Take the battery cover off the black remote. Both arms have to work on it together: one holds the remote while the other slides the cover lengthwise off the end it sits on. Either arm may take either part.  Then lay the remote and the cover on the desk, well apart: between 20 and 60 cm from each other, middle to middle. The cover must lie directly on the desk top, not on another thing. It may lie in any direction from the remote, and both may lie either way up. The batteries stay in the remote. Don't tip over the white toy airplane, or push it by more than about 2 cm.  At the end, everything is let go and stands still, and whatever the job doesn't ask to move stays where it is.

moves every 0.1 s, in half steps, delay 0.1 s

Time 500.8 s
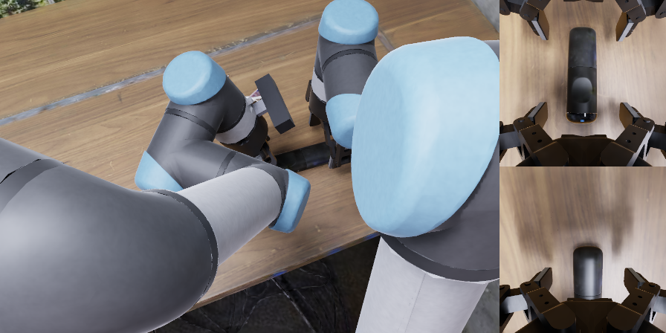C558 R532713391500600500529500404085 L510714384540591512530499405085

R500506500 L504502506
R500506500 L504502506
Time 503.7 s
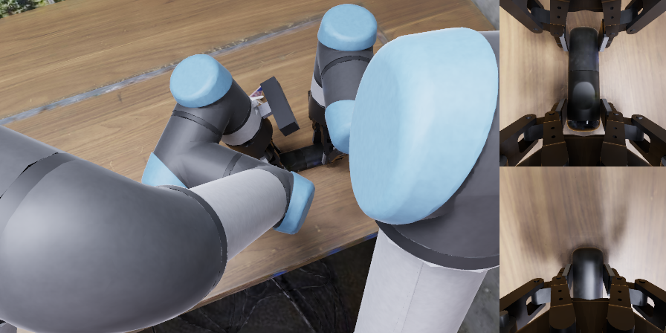C558 R532715390500600500529500404036 L512716385540591512529500404039

hold
R501498498
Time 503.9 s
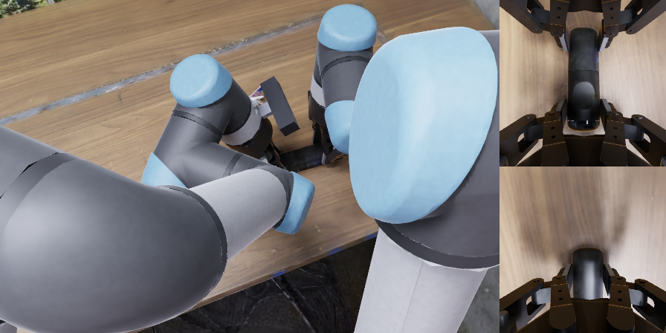C558 R531715390500600500529500404036 L512716385540591512529500404039

hold
hold
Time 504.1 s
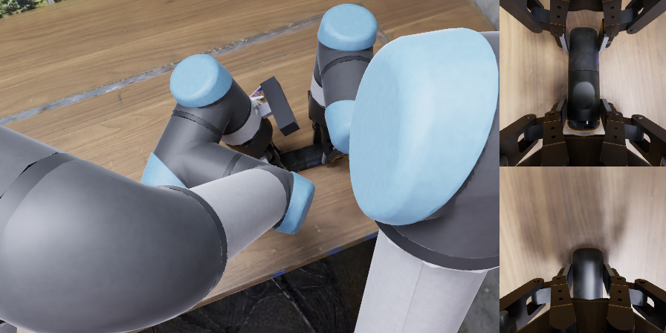C558 R532715390500600500529500404036 L512716385540591512529500404039

R506498500
R514496502
R523496506
R529496509
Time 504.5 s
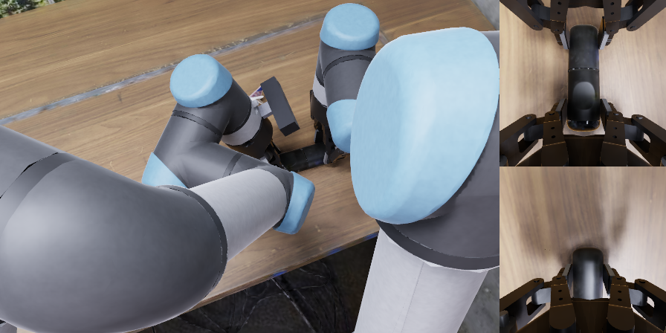C558 R533715391500600500529500404036 L512716385540591512529500404039

R530496510
R530494510
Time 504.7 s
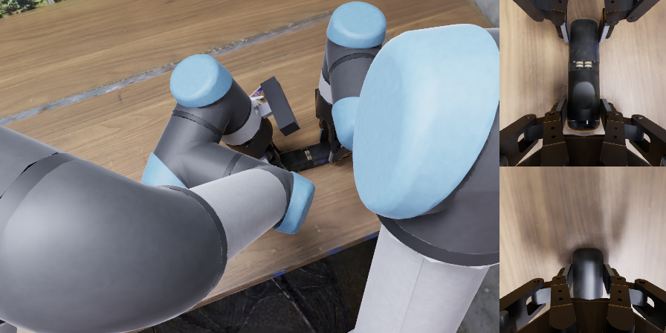C558 R536715391500600500529500404036 L512716385540591512529500404039

R532496511
R534496511
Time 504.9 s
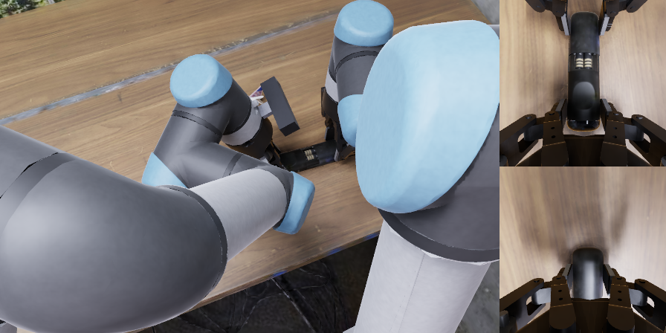C558 R538715392500600500529500404036 L512716385540591512529500404039

R536496514
R534496513
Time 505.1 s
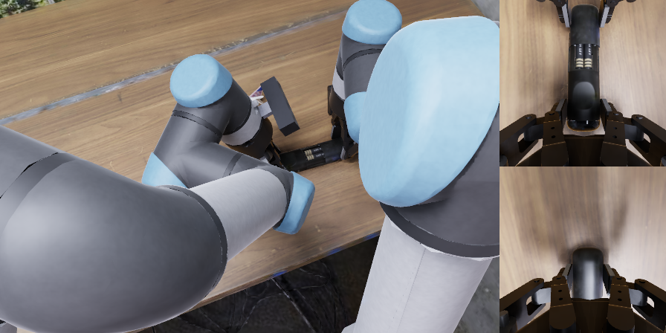C558 R541715393500600500529500404036 L512716385540591512529500404039

R532496512
R530498512
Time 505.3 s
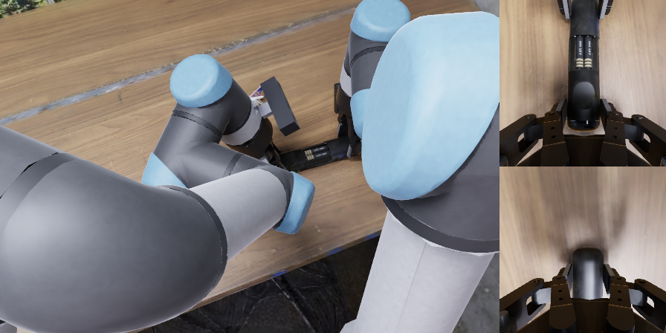C558 R543714394500600500529500404036 L512716385540591512529500404039

R528498511
R526498511
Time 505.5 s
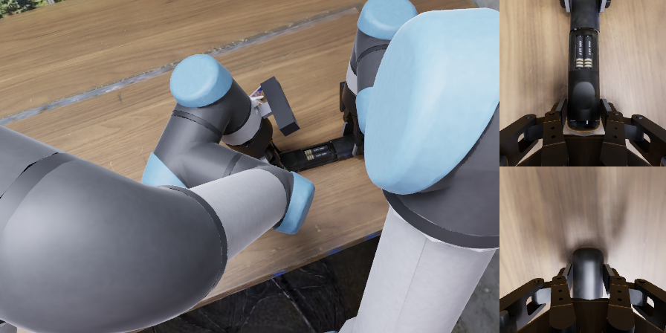C558 R546714394500600500529500404036 L512716385540591512529500404039

R518498508
R524486510
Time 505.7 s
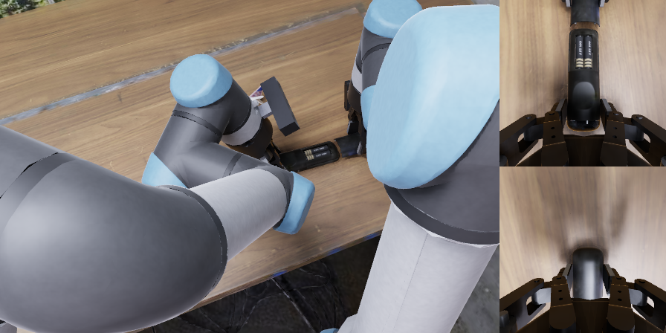C558 R548714395500600500529500404036 L512716385540591512529500404039

R530474512
R536464514
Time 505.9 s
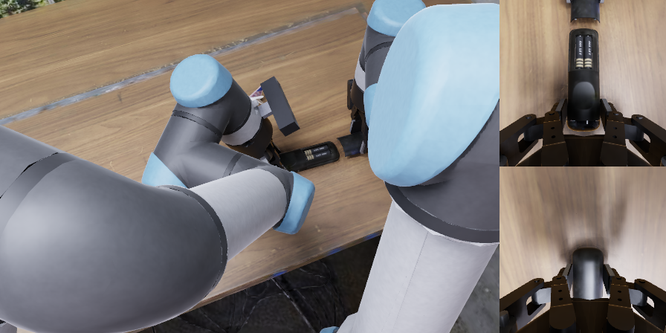C558 R550713396500600500529500404036 L512716385540591512529500404039

R532466512
R520476511
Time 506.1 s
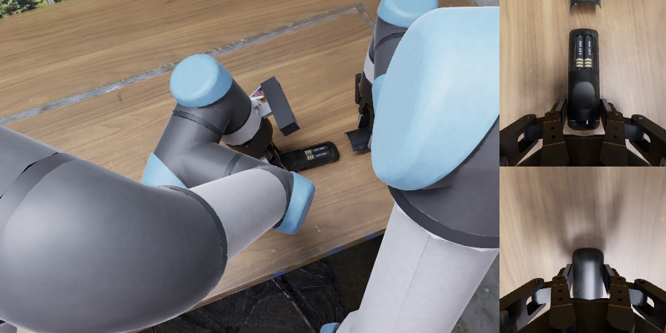C558 R552711396500600500529500404036 L512716385540591512529500404039

R510488508
R503494505
